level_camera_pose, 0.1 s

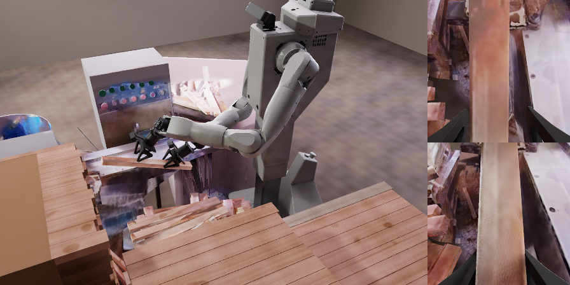R -252 1190 1549, -84 47 -27, -34 -8 94, 40. L -374 1110 1504, -65 74 -16, -35 -10 93, 55. Base. Head 3 58. Camera 1240, 0 56 83, 100 0 0
R437797637416547473466492594040 L407778626435574484465490593055 B500500500 E500500

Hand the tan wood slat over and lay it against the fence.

R437798637417549473465492593000 L410772620435575486465486593056 B500500499
